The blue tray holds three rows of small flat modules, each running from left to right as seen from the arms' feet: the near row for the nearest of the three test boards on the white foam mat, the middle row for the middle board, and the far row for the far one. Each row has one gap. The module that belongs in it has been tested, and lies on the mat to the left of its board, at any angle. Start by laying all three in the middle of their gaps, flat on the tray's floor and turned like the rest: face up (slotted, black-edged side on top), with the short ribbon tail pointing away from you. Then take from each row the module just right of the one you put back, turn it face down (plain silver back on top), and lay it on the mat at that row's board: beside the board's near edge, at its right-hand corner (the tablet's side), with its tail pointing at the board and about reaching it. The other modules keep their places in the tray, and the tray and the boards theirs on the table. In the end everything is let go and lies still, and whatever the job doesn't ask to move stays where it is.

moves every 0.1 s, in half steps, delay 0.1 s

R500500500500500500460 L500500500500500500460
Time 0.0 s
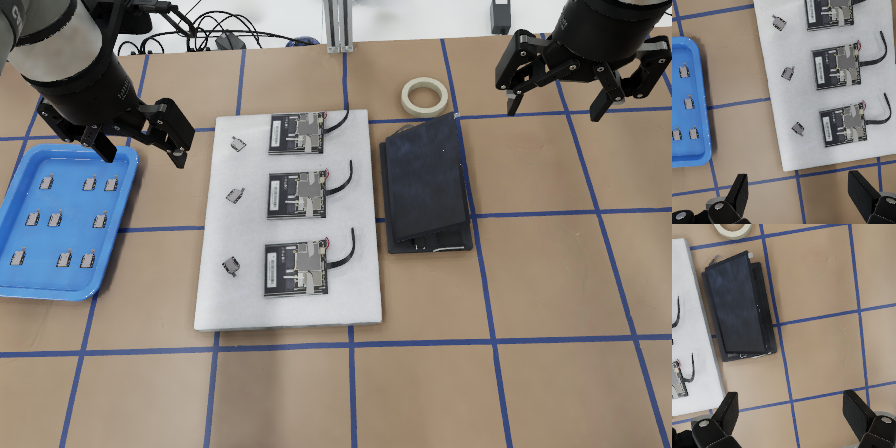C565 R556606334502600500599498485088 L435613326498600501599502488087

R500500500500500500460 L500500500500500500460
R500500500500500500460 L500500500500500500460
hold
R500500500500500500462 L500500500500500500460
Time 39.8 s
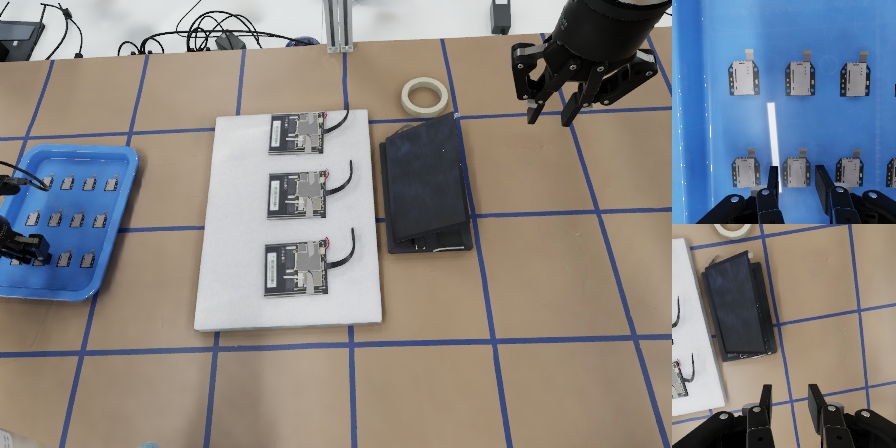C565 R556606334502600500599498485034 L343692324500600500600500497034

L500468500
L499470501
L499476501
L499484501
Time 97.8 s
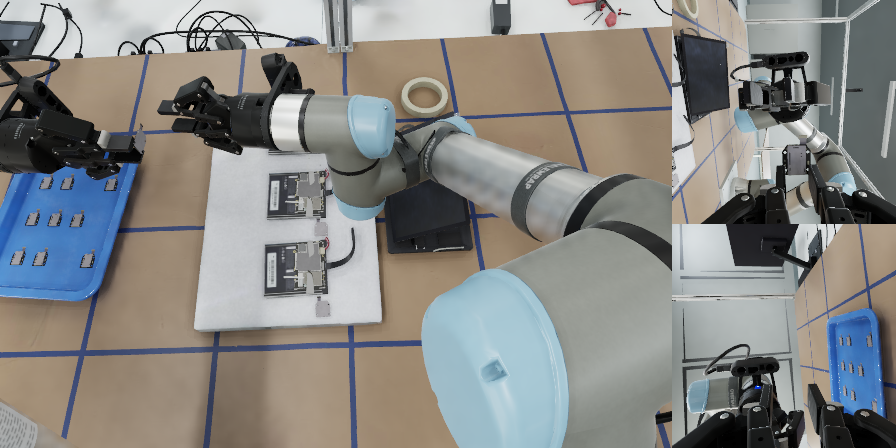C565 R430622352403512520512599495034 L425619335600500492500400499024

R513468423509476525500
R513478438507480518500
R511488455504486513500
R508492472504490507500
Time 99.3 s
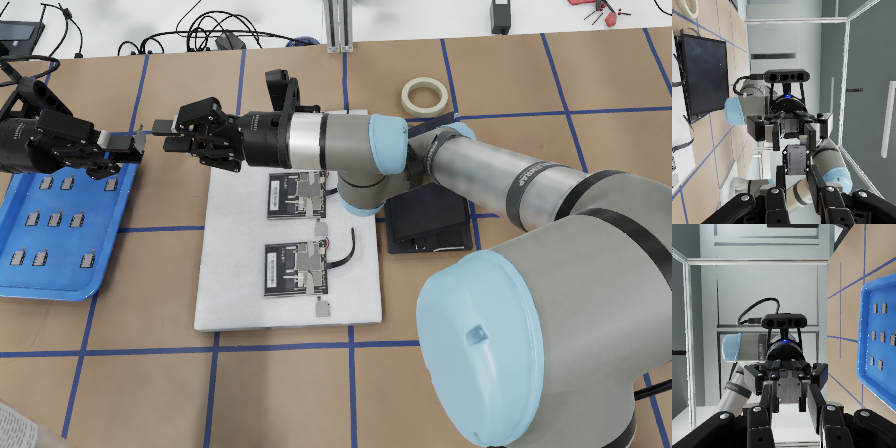C565 R431618341400500508500600500034 L425619335600500492500400499024

R448500502
R462500499
R476500499
R487500499
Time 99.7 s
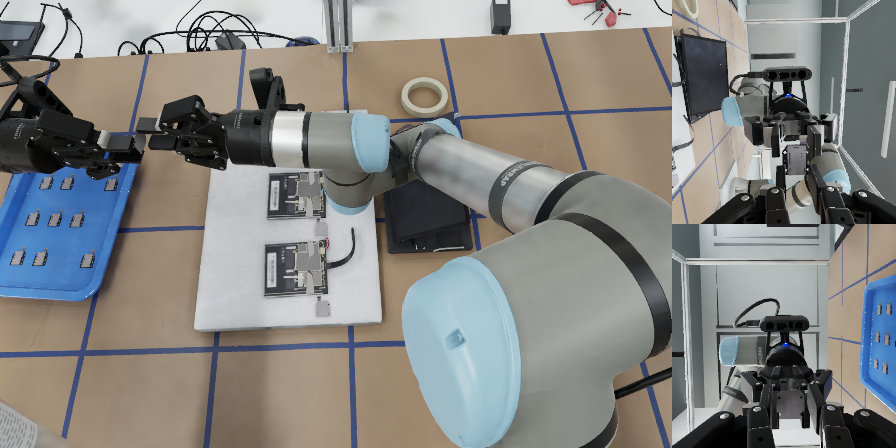C565 R425618342400500508500600500034 L425619335600500492500400499024

R491500497
R494500497
R497500497
hold
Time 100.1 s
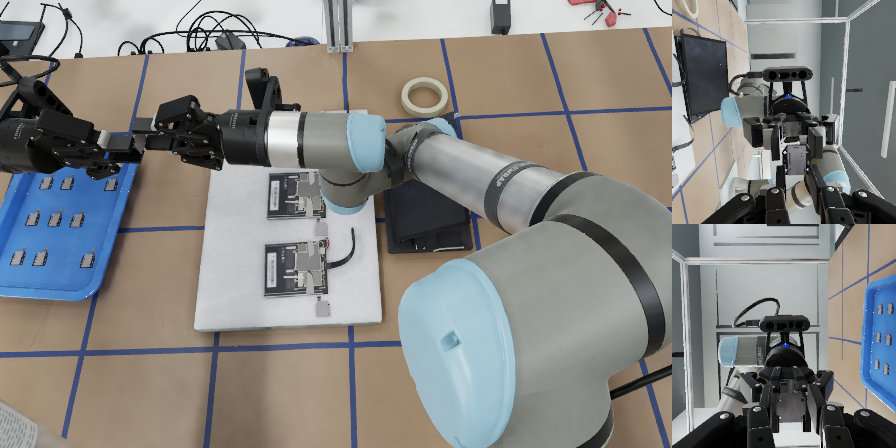C565 R424618342400500508500600500034 L425619335600500492500400499024

hold
R500500500500500500466
R501500501500500500466
R501500501500500500466
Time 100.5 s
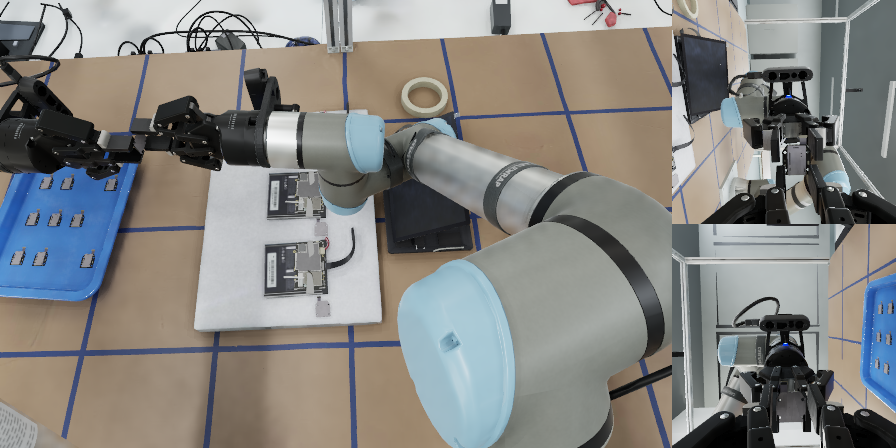C565 R424618342400500508500600500034 L425619335600500492500400499024

R500500500
R500500500500500500476
R500500500500500500476
R500500500500500500476
hold
L500500500500500500514
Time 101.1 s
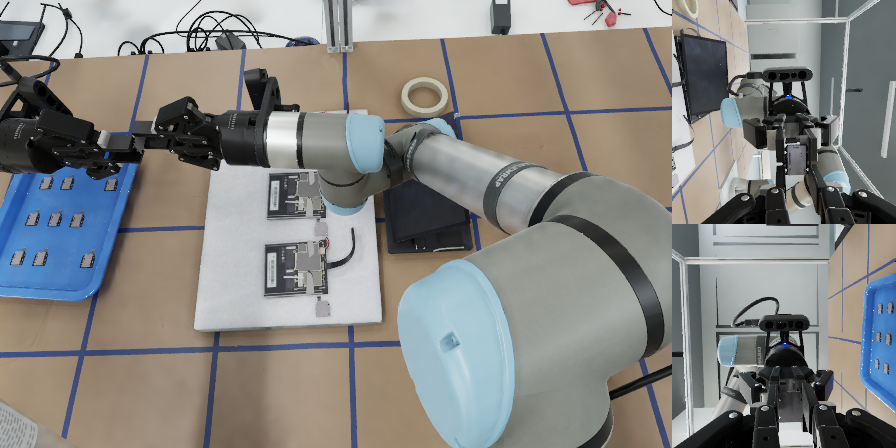C565 R424618342400500508500600500024 L425619335600500492500400499024

L500500500500500500510
L500500500500500500510
L500500500500500500510
L500500500500500500510
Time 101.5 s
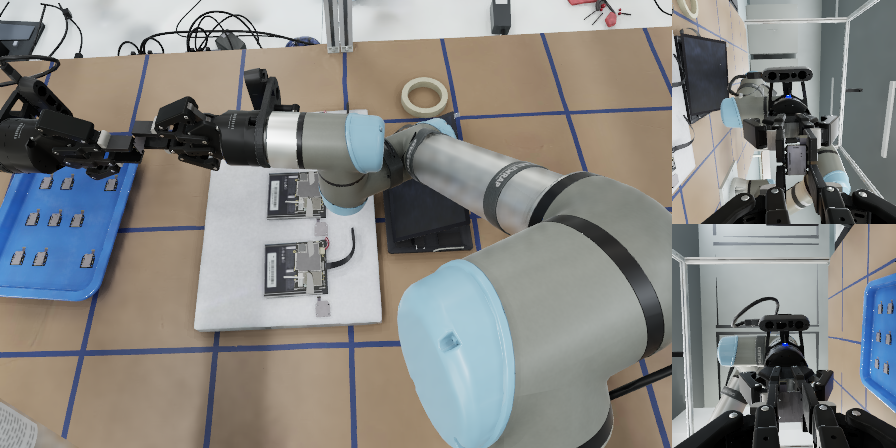C565 R424618342400500508500600500024 L425619335600500492500400499036

hold
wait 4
L475500503
L427500507
L401500507
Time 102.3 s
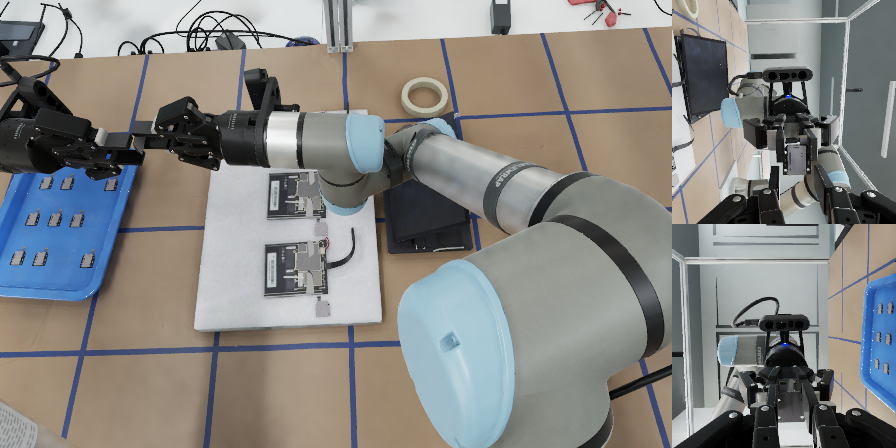C565 R424618342400500508500600500024 L425619335600500492500400499034

L411500506
L435500504
L462500502
L480500500
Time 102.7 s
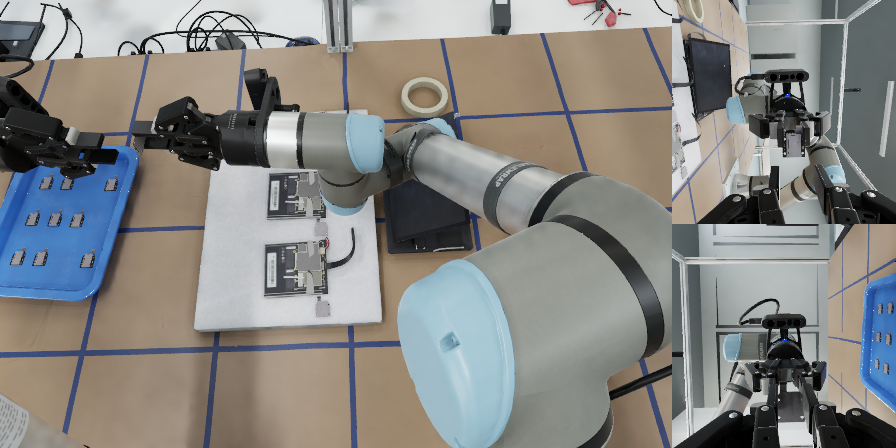C565 R424618342400500508500600500024 L415619336600500492500400499034

L489500500
L494500500
hold
hold
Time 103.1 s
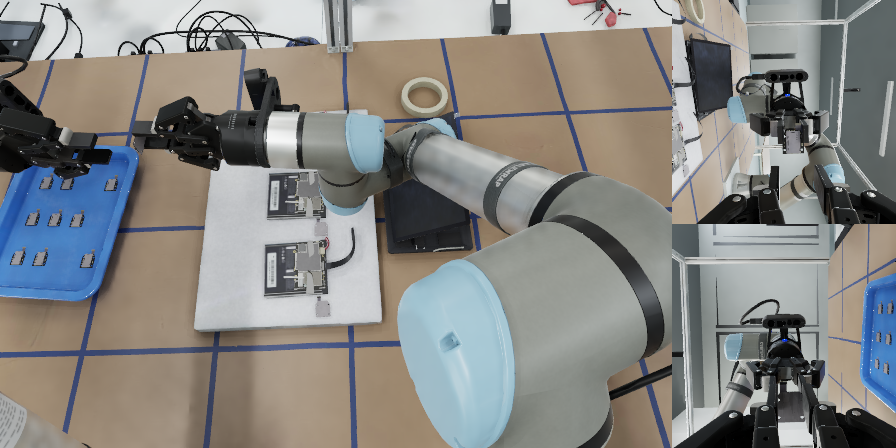C565 R424618342400500508500600500024 L413619336600500492500400499034

hold
R500500503
R499502513500504497490
R498506528499508496490
R497512550497512492490
R495518568497516486490
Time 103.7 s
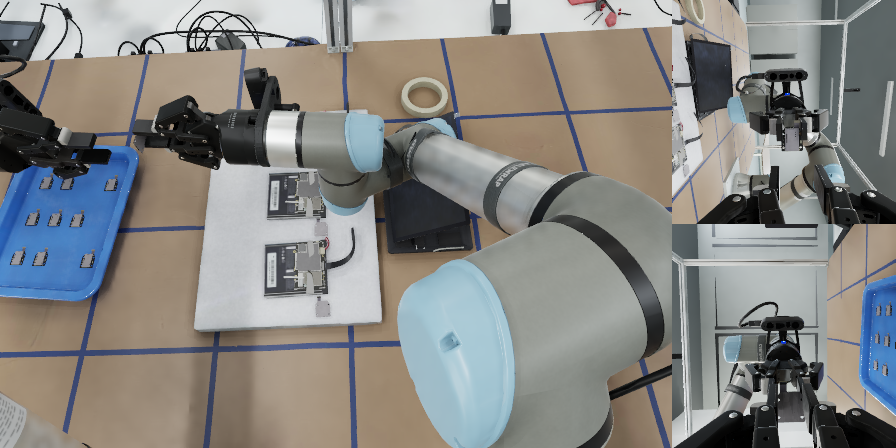C565 R424619344400501509501600499024 L413619336600500492500400499034

R494528586495520482490
R496540605495524476490
R501550617495526470490
R505564627494528463490
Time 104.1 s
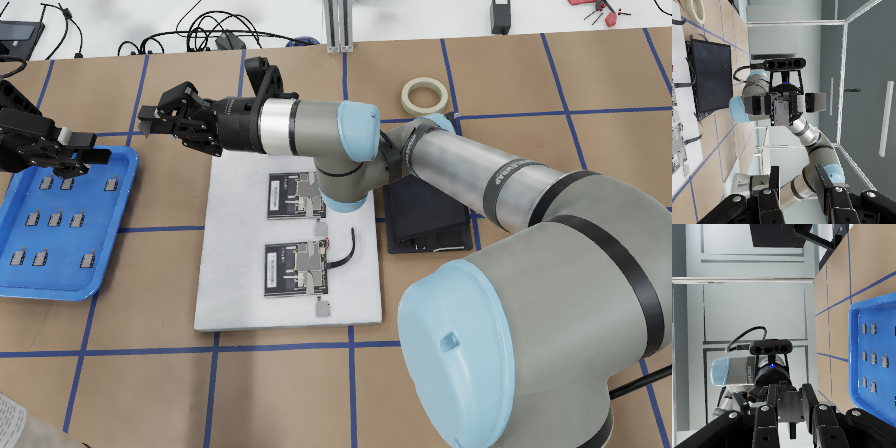C565 R423622353402508516508600497024 L413619336600500492500400499034

R512578631494530458490
R522594630492528451490
R532608625493526444490
R544620618492524436490
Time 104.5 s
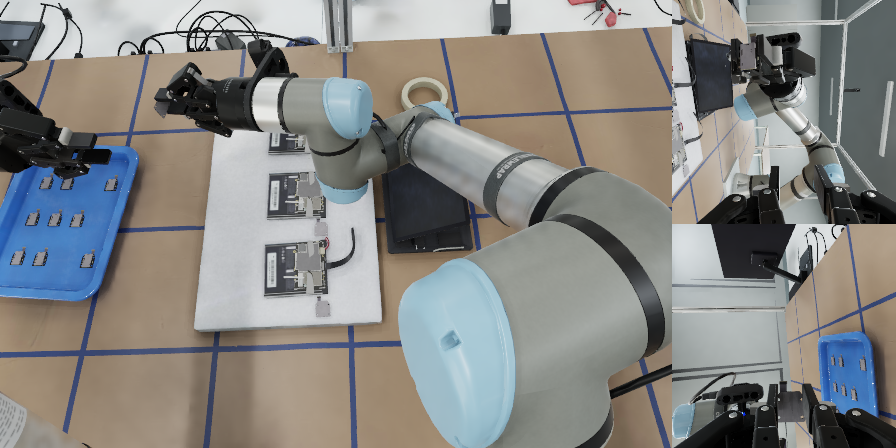C565 R424631368407525528524597492024 L413619336600500492500400499034

R557628605492520431490
R571634591490516427490
R586638572489510422490
R599638553486504420490
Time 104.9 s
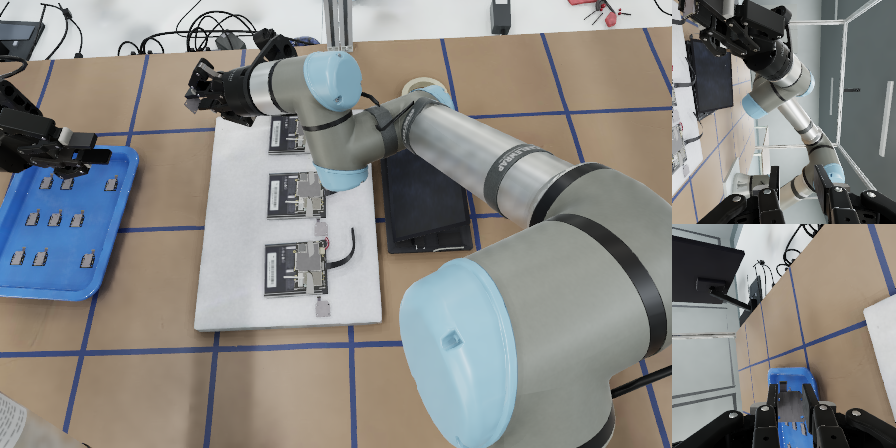C565 R430647382421551534549586485024 L413619336600500492500400499034

R611634535484496418490
R621626516483490417490
R629616499482484418490
R633602484479480421490
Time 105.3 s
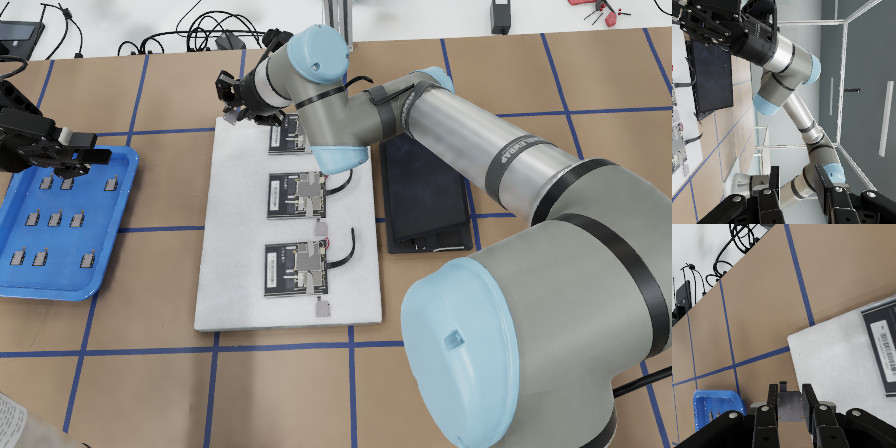C565 R444666387446579529577560481024 L413619336600500492500400499034

R637588471478476425490
R635572461476474430490
R632558455476472435490
R624544453476472441490
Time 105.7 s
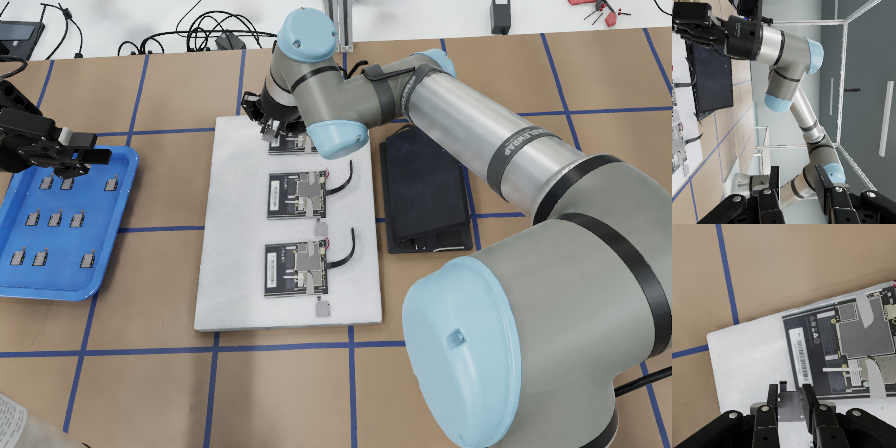C565 R460678384471594516594532485024 L413619336600500492500400499034

R615530453476472447490
R601520456478474454490
R587510462481476462490
R570504468484480471490
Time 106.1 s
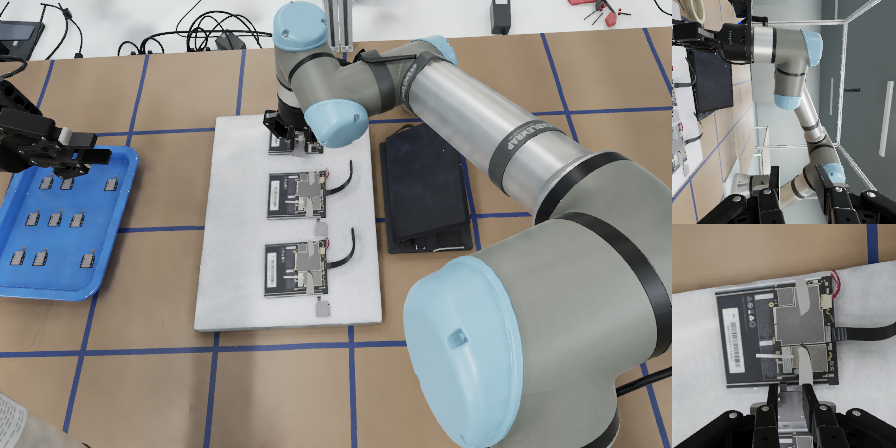C565 R472682379489599506599512493024 L413619336600500492500400499034

R551500477490486479490
R534498485493490487490
R520496494497494492490
R511494497
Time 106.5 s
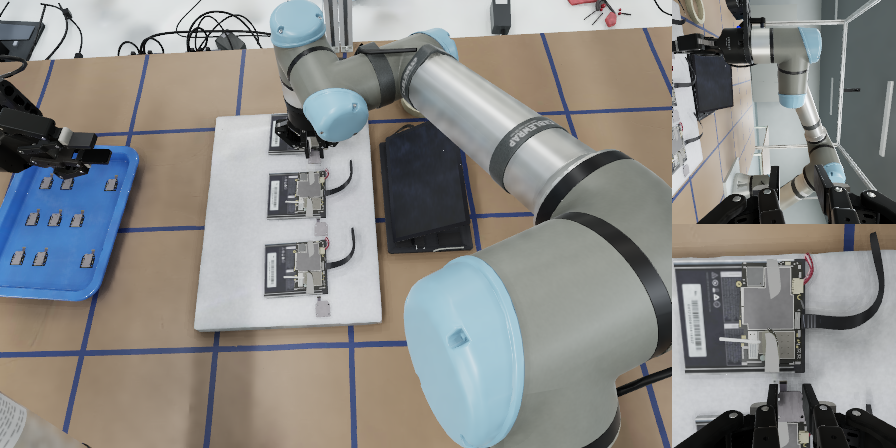C565 R479683375499600500600501499024 L413619336600500492500400499034

R506494500
R503494500
R501494501
R500494500
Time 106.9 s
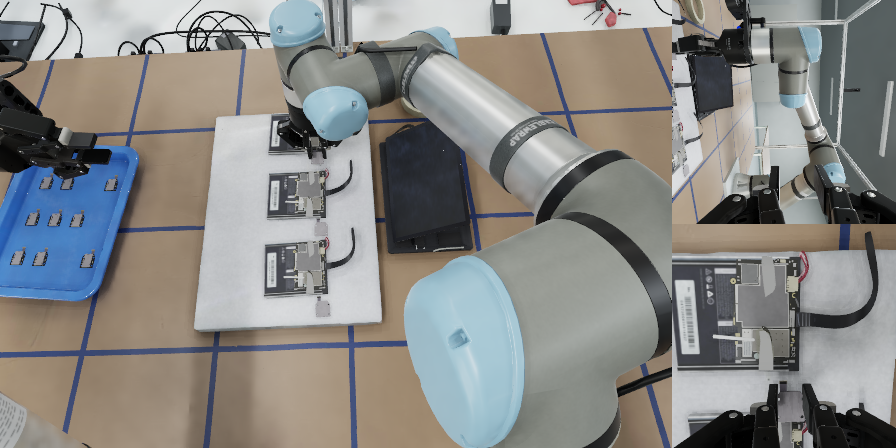C565 R480682375501600500600499500024 L413619336600500492500400499034

hold
hold
hold
hold
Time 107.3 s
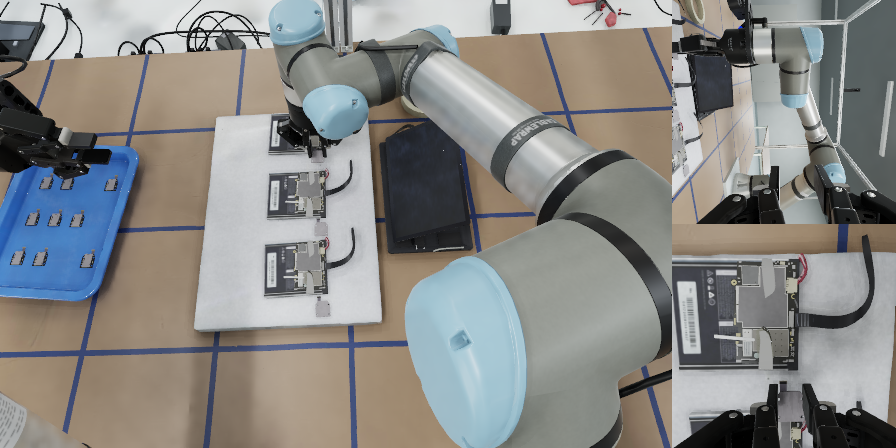C565 R480682375501600500600499500024 L413619336600500492500400499034

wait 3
R500514500
R499526499
R500528500
R500532500
R500530500
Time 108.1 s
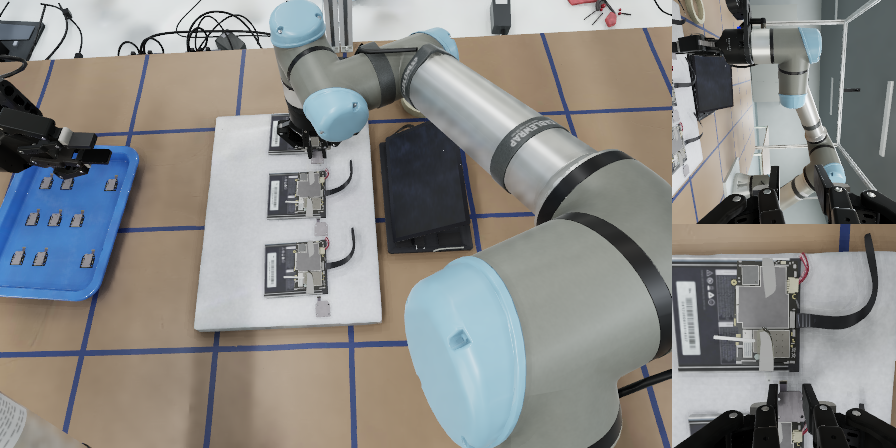C565 R480683375500600500600500500024 L413619336600500492500400499034

R500526500
R500522500
R501518499
R500514497
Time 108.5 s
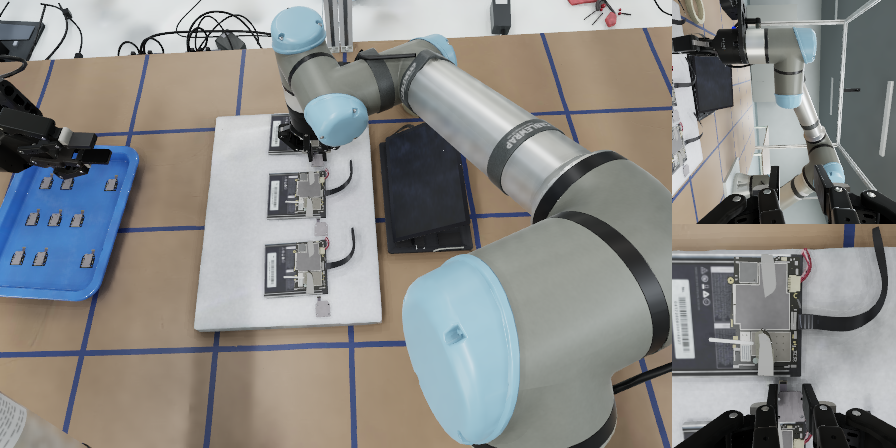C565 R480686375500600500600500500024 L413619336600500492500400499034

R501510499499500501514
R500508500499500501510
R500508500500500500510
R503506500500500500510
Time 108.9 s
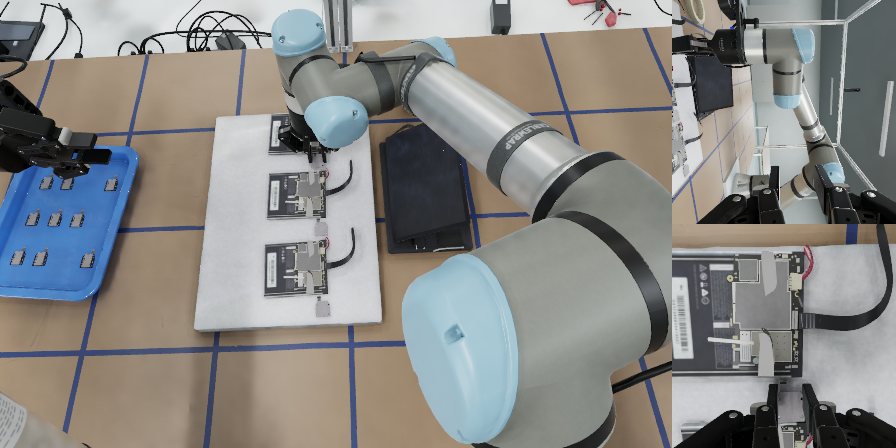C565 R479686375500600500600500500026 L413619336600500492500400499034

R503494500499500499505
R503480500
R503468500
R501456501
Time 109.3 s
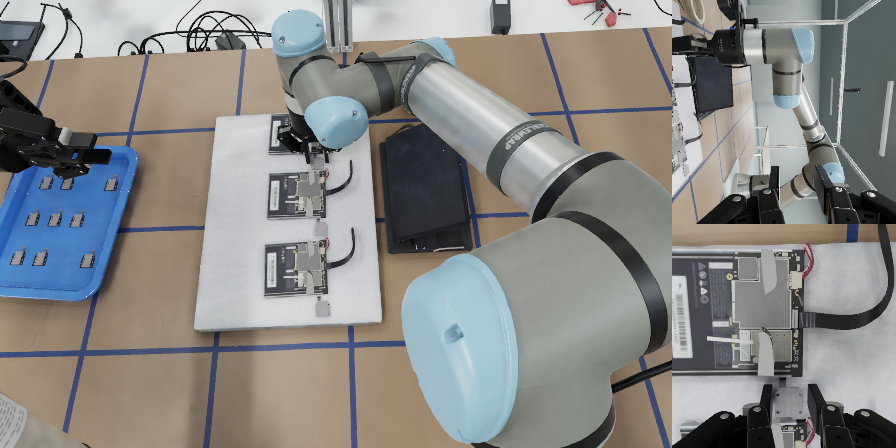C565 R480686375500600500600500500034 L413619336600500492500400499034

R500458503
R500452503501500501516
R500452503501500501516
R500448503501500501516
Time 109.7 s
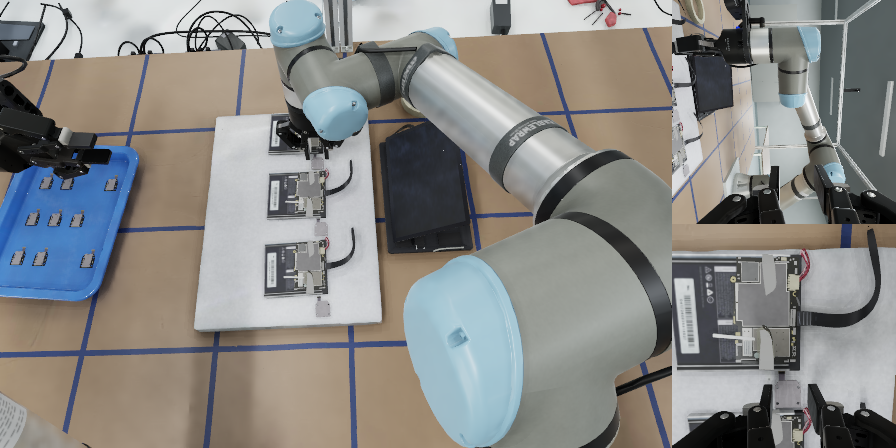C565 R480682375500600499600500500034 L413619336600500492500400499034

R500444503501500501516
R500442503
R499444501
R499454501
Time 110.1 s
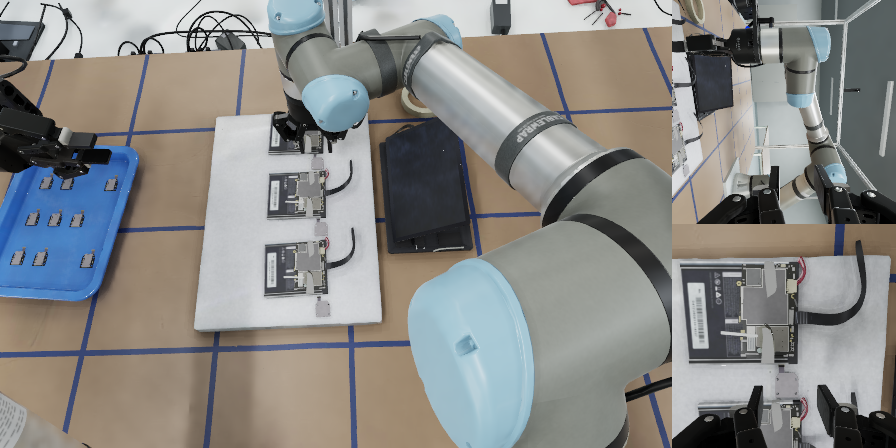C565 R480677375500600499600500500050 L413619336600500492500400499034

R499466501
R499478501
R499484501
R500488500
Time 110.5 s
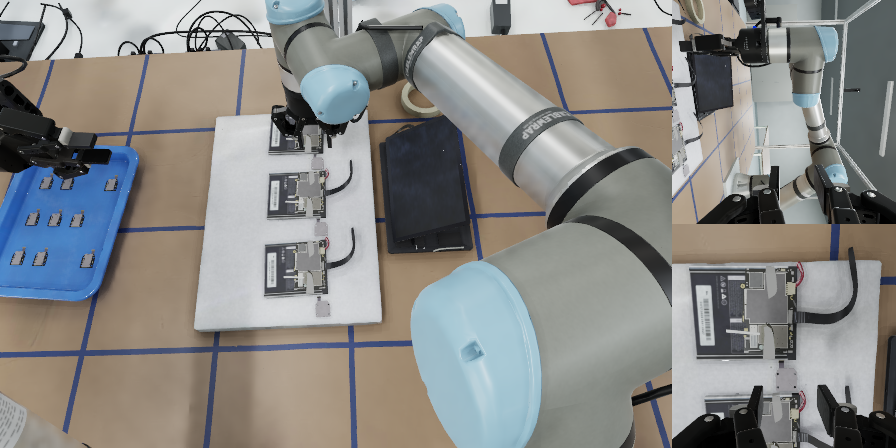C565 R480674375500600499600500500050 L413619336600500492500400499034

R500490500
R500494500
hold
hold
